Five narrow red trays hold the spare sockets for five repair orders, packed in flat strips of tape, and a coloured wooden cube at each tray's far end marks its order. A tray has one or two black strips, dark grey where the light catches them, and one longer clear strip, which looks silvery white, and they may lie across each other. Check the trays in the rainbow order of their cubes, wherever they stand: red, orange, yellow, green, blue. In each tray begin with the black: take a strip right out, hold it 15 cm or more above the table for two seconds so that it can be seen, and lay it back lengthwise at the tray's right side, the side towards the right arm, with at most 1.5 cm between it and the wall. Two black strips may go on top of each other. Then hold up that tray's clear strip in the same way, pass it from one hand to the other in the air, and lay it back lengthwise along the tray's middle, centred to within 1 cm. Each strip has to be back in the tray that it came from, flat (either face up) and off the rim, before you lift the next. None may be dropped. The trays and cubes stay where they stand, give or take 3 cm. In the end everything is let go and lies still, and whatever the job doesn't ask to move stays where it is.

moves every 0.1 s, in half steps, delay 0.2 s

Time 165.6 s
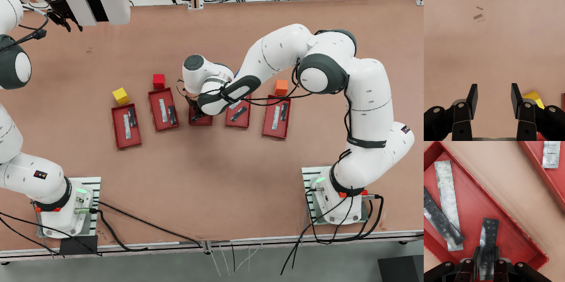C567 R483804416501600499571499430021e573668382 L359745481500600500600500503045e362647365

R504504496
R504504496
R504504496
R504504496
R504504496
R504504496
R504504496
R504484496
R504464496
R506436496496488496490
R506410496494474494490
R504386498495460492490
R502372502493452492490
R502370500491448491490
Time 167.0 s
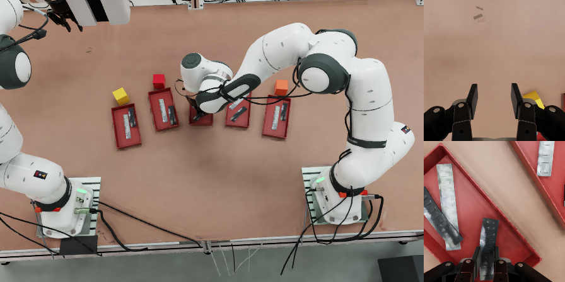C567 R485799416508600499577493437021e574666381 L359745481500600500600500503045e362647365

R502374498489446491490
R500380496489446491490
R500384494487446491490
R498386494487446489490
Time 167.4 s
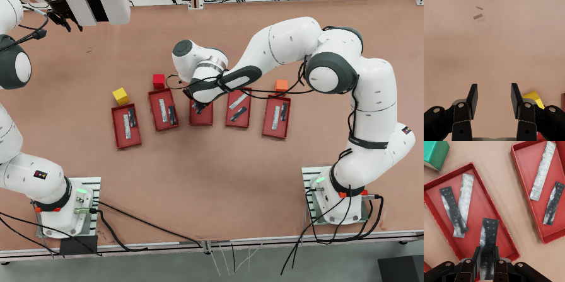C567 R487784418517599499590484459021e576663379 L359745481500600500600500503045e362647365

R498386494487444489490
R498388496489446491490
R496392498491448491490
R494418500494462496490
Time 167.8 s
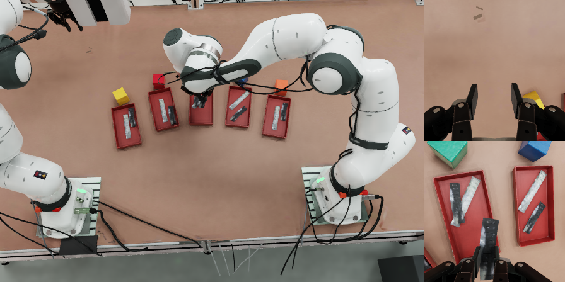C567 R488772418525597498595475481021e576662378 L359745481500600500600500503045e362647365

R492442498498474500490
R490464497500484502490
R492474498500490504490
R492474496500492504490
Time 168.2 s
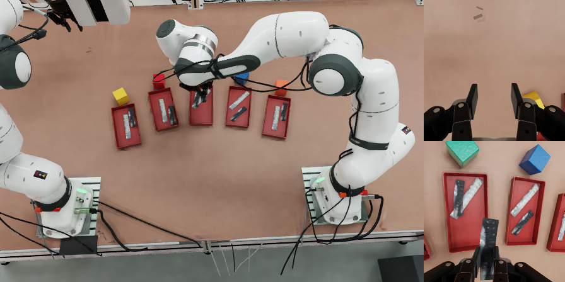C567 R489764418529596499596471497021e575661376 L359745481500600500600500503045e362647365

R492474498500492504490
R492474496502494504490
R496478496
R498486496
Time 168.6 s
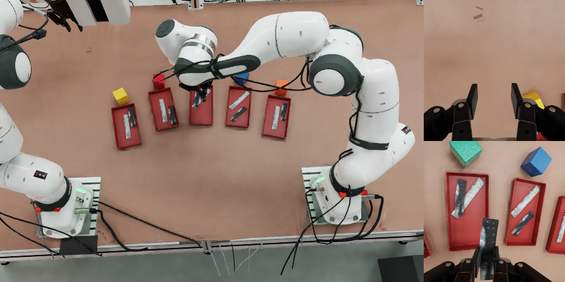C567 R488763418529596499596471499021e575661376 L359745481500600500600500503045e362647365

R502496498
R506504496
R506508496
R506508496
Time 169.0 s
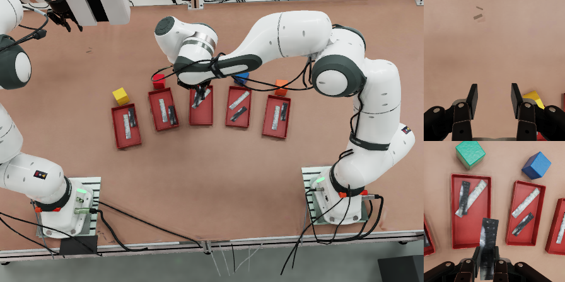C567 R487760418527596501596473500021e576660375 L359745481500600500600500503045e362647365

R504506498
hold
hold
hold
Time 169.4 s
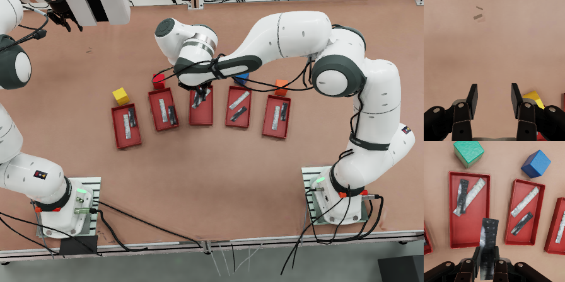C567 R488761417528596500596472501021e576660375 L359745481500600500600500503045e362647365

hold
hold
hold
hold
hold
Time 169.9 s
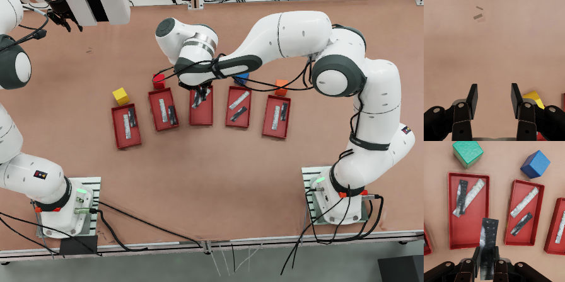C567 R488761418528596501596472500021e576660375 L359745481500600500600500503045e362647365

hold
hold
hold
hold
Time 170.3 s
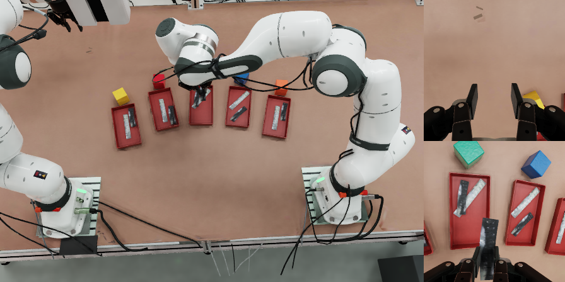C567 R488761417527596500596473500021e576660375 L359745481500600500600500503045e362647365

hold
R500524500
R502550498
R504578498
R504598496
R502604498
R498610500
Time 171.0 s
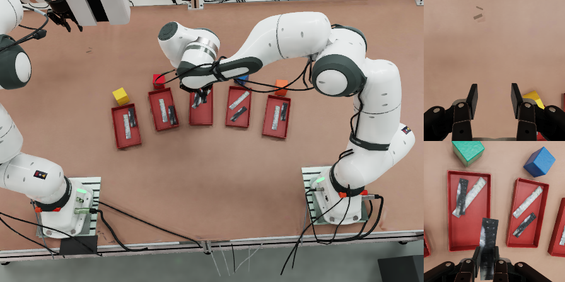C567 R489766417527596500596473500021e576660376 L359745481500600500600500503045e362647365

R494612502
R494612504
R490588505
R490580505
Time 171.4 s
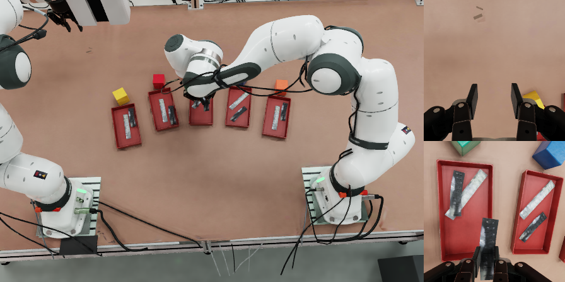C567 R491780416526596498596474500021e575663378 L359745481500600500600500503045e362647365

R490570505504498496490
R490566507
R490562505
R488552507
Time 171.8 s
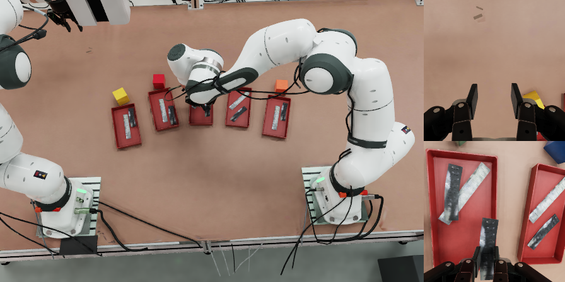C567 R492790416527596497596473499021e573667380 L359745481500600500600500503045e362647365

R490546505
R492540505506498498490
R494538508506498498490
R496538506506498498490
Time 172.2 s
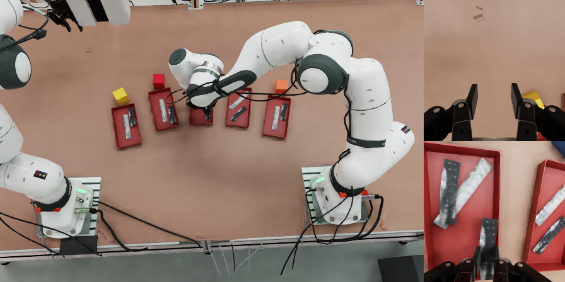C567 R492796416527596497596473499021e572669382 L359745481500600500600500503045e362647365

R494536506504498498490
R494532506504496496490
R492528505504496496490
R490524505506496498490
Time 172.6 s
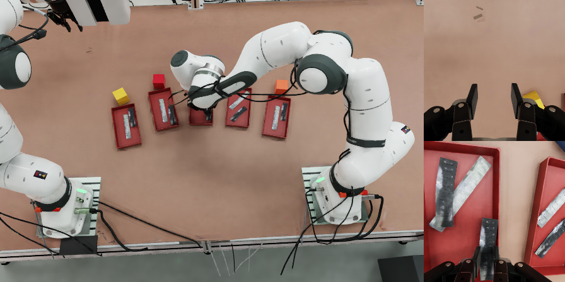C567 R493798416526596497596474499021e572669382 L359745481500600500600500503045e362647365

R490522505506496498490
R490524505506496498490
R490528505504498496490
R490526503
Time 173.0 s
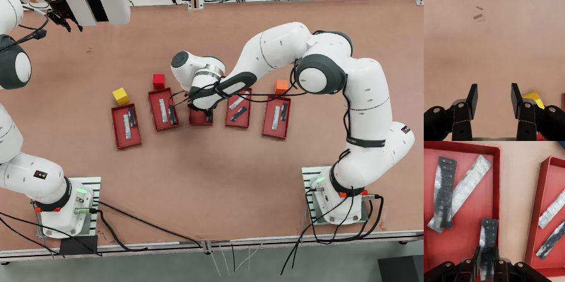C567 R493799416526596498596473499021e571670382 L359745481500600500600500503045e362647365

R490522503
R490522503
R490522503
R490522503
R490522503
R490522503
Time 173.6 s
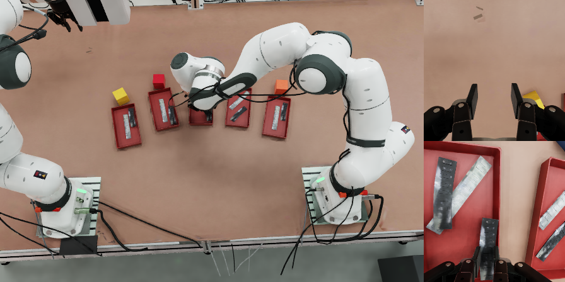C567 R493799416527596499596473499021e571670382 L359745481500600500600500503045e362647365

R492520501
R494516504
R492506505
R500500500
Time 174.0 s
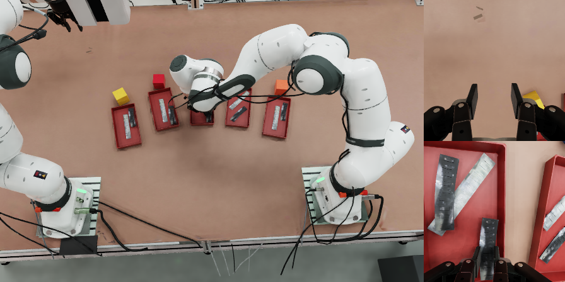C567 R493802416528596499596472499021e570672383 L359745481500600500600500503045e362647365

hold
hold
hold
R500500498500500500514
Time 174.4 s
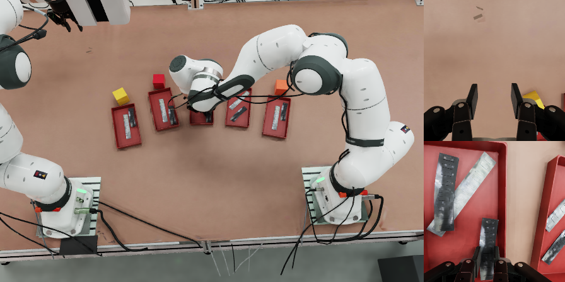C567 R493802416528596499596472499021e570672383 L359745481500600500600500503045e362647365

R498498500500500500506
R498498500500500500506
hold
R500482498
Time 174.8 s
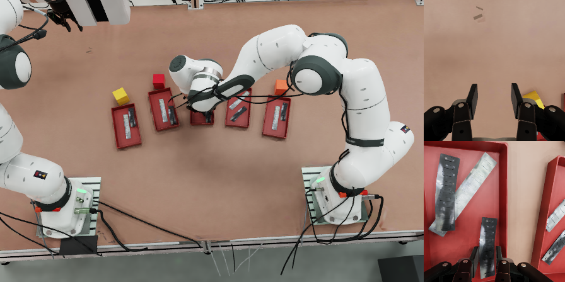C567 R492802416528596499596472499029e570672383 L359745481500600500600500503045e362647365

R498464498
R492426499499504508500
R488390501501506514500
R472390538500510526500
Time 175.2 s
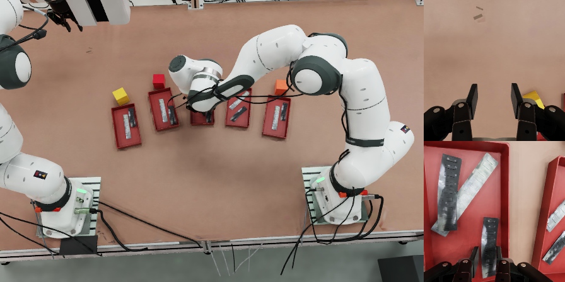C567 R492802416527596499596473499027e570672383 L359745481500600500600500503045e362647365

R461402572500514534500
R462440592500514536507
R464476598498510536507
R467496576496506530507
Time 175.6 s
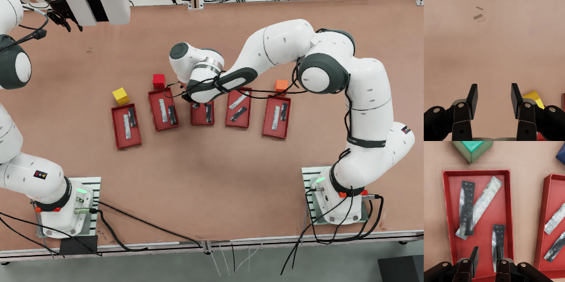C567 R486791423517599501598483493027e573668382 L359745481500600500600500503045e362647365

R468504556495504524500
R472500526493500516500
R475492508493498512500
R480484501494498508500
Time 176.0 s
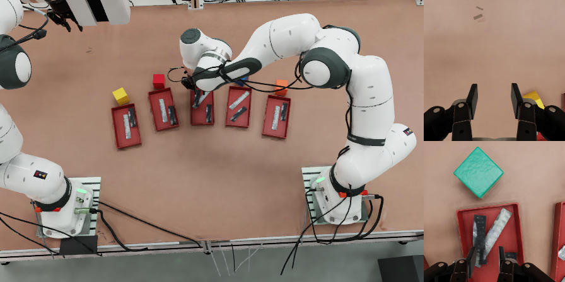C567 R483791436504600502599496488034e576669386 L359745481500600500600500503045e362647365

R484480497494496508500
R486480497494496506500
R488480495494496506500
R492482498496498504500
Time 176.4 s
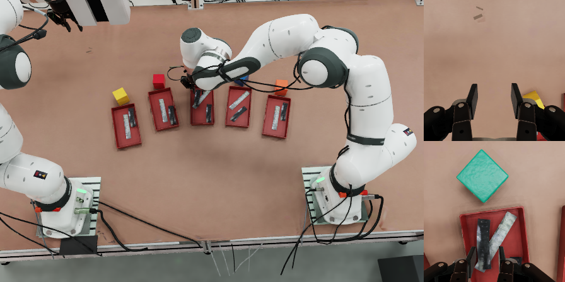C567 R482792437502600501599498487034e576671387 L359745481500600500600500503045e362647365

R496486496
R502492496
R506494496
R508496499
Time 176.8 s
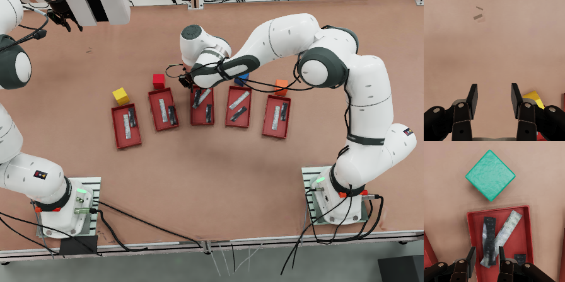C567 R480791437500600500599500488034e576671387 L359745481500600500600500503045e362647365

R508496499
R508498499
R506498496
R506498496
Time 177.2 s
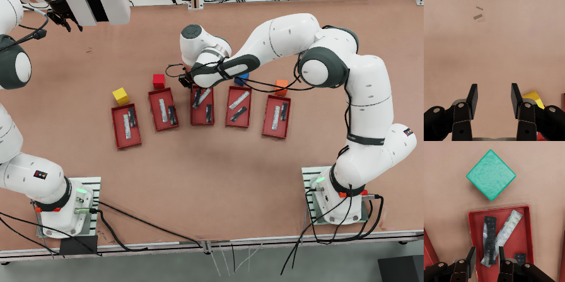C567 R480790437500600499599500488034e576671387 L359745481500600500600500503045e362647365

R504498498
R504498498
R504496498
R504496498
R504498498
hold
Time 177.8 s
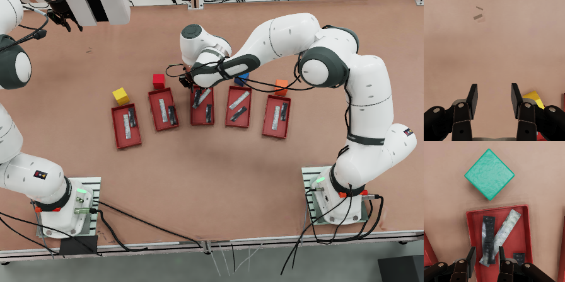C567 R480790437501600499599499488034e576671387 L359745481500600500600500503045e362647365

hold
hold
hold
hold
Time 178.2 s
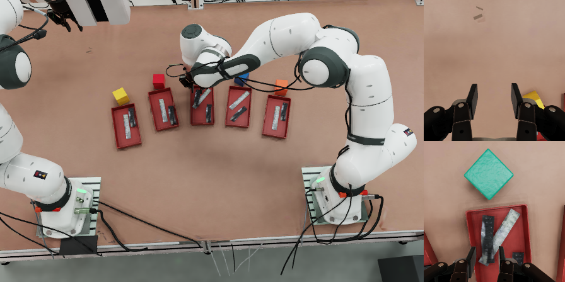C567 R481790436501600499599499489034e576670387 L359745481500600500600500503045e362647365

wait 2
R499514510502502502500
R499530518502504502500
R498544524502506502500
R496554526502508502500
R489556521502508504500
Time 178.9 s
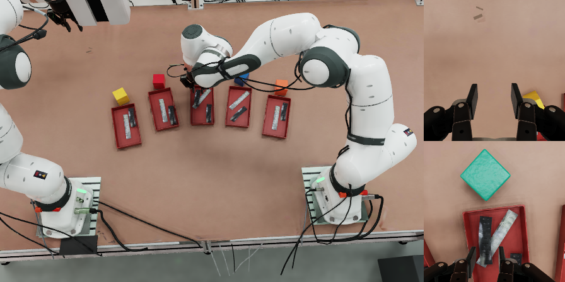C567 R482791437501600499599499488034e576670387 L359745481500600500600500503045e362647365

R483556515500506504500
R479552511
R477542509
R473532508
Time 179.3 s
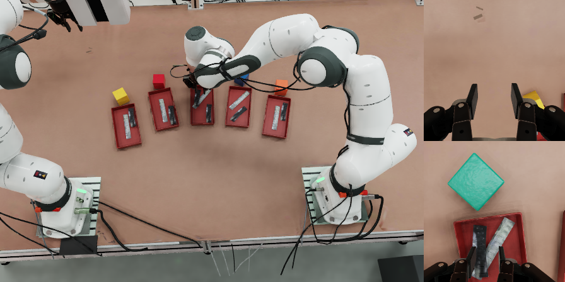C567 R484796439501600499599499486034e576672389 L359745481500600500600500503045e362647365

R469524510
R469520512
R471520512
R471520512
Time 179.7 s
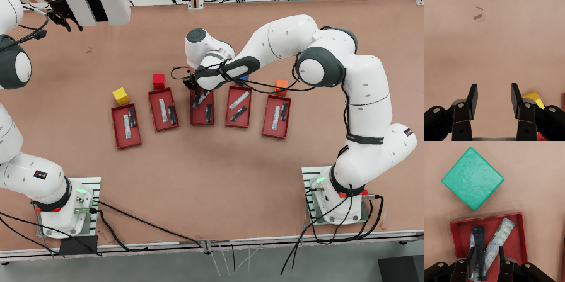C567 R484798439501600498599499486034e576674389 L359745481500600500600500503045e362647365

R471520510
R471524512
R473528512
R479526513
R485522513
R491518513
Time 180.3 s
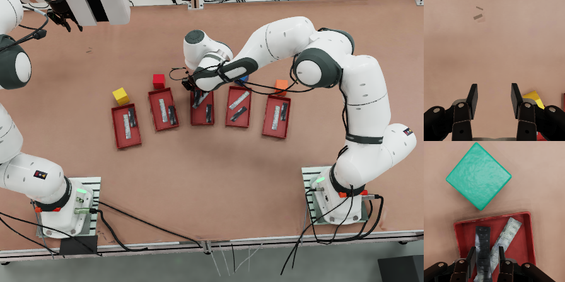C567 R482800439500600498599499485034e574675390 L359745481500600500600500503045e362647365

R493516512
R495510512
R493508510
R493508510
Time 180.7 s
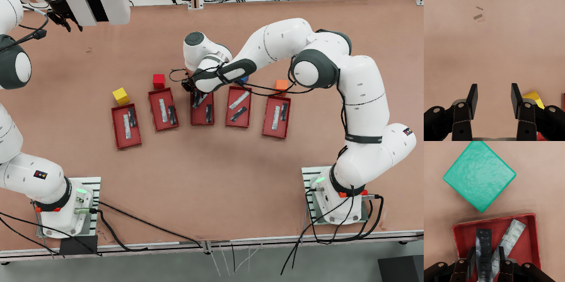C567 R481803439500600498599500485034e573677390 L359745481500600500600500503045e362647365

R493508510
R493508510
R493508510
R495508510
R498508508
R498508506
R500508504
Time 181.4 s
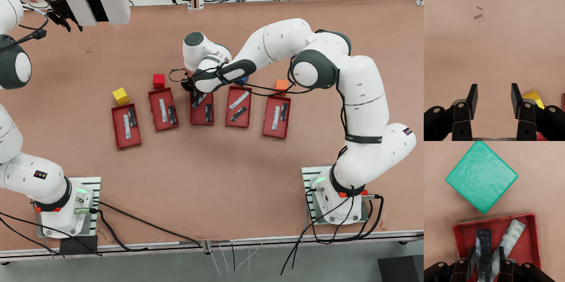C567 R481803440500600499599500484034e573677390 L359745481500600500600500503045e362647365

R502508502
R502508502
R502508500
R502506500
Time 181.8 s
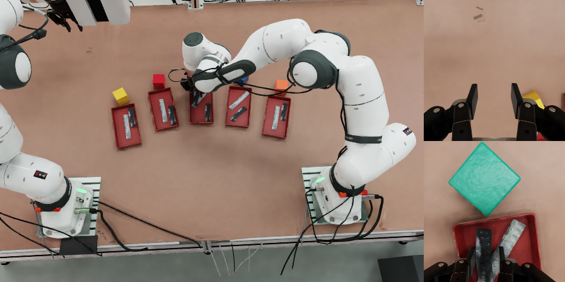C567 R480803440500600500599500484034e573678390 L359745481500600500600500503045e362647365

R504504500500500500465
R504500500500500500465
R504500500500500500467
R504502496500500498478
R504502496500500498478
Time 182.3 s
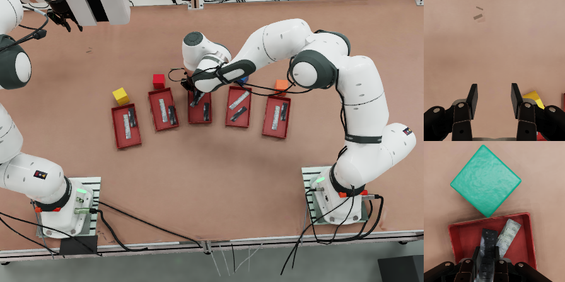C567 R480803441499600500599501484022e573678390 L359745481500600500600500503045e362647365

R504502496500500498478
R504488496
R506472496
R511440485498498494490
R518408473499496490490
R529376454497492482490
R538352436496488476490
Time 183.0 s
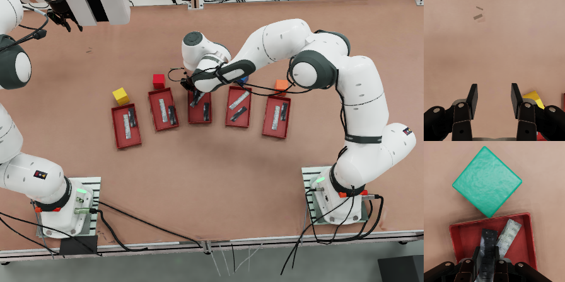C567 R480802441500600500599500484022e573677390 L359745481500600500600500503045e362647365

R536376444497490480490
R538376436495488480490
R544380431493488478490
R551376423492486473489
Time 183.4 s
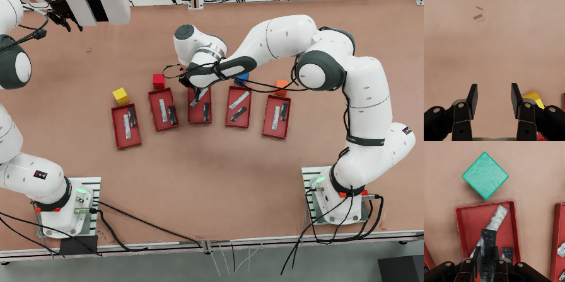C567 R481787436509600502599491488016e574670385 L359745481500600500600500503045e362647365

R551366419492486473500
R500500500500500500500
R500500500500500500500
R503522508
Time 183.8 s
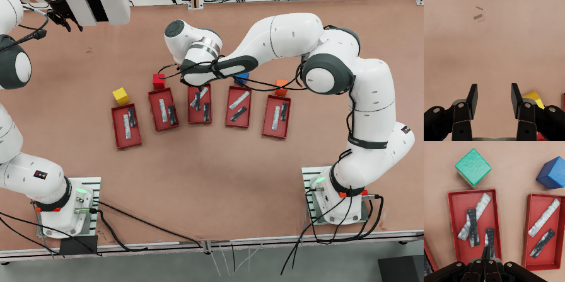C567 R485773429520598503598480492000e574665380 L359745481500600500600500503045e362647365

R514510497
R504492492
R501482492
R501480492
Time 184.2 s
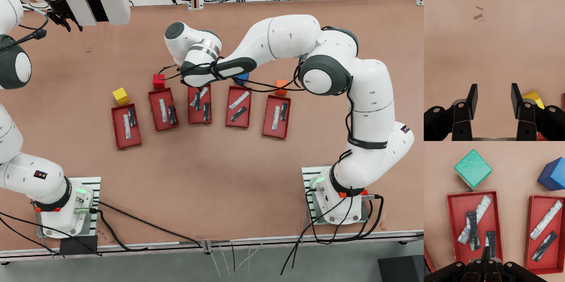C567 R485777430520598503598480491000e573666380 L359745481500600500600500503045e362647365

R502482492
R504484492
R507486490
R509488491
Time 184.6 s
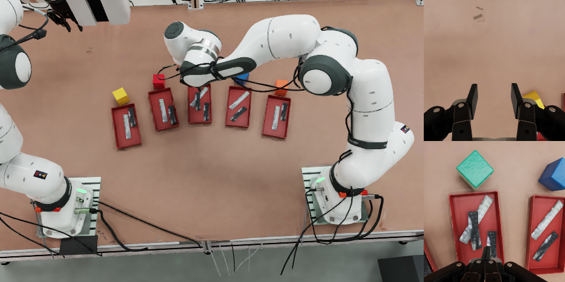C567 R485776430519598503598481491000e573666379 L359745481500600500600500503045e362647365

R509488491
R509492491
R508496493
R506500494
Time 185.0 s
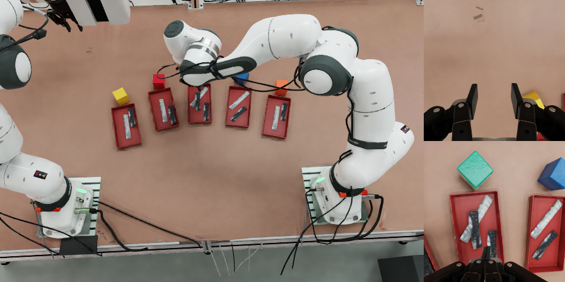C567 R485775430519598503598481491000e573665379 L359745481500600500600500503045e362647365

R504502496
R504504496
R504502498
hold
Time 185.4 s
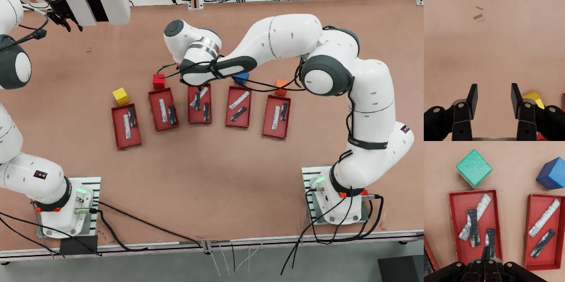C567 R485774429520598502598481492000e573665379 L359745481500600500600500503045e362647365

hold
hold
hold
hold
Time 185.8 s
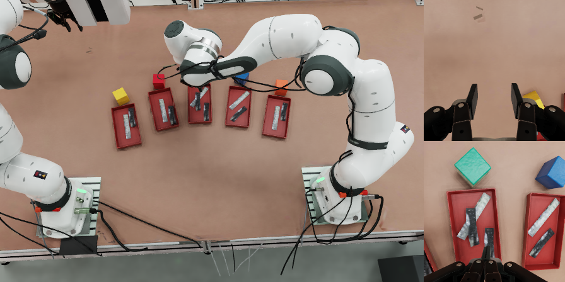C567 R486775429520598502598480492000e573665379 L359745481500600500600500503045e362647365

hold
hold
R492522505498496508537
R486544507495492516537
R479568513495488524536
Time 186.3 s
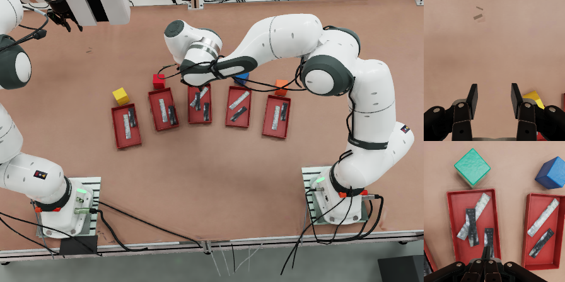C567 R486775429520598502598481492001e574664379 L359745481500600500600500503045e362647365

R475584514492486528524
R477578511493488524512
R476570506493490520500
R476548502495494514500
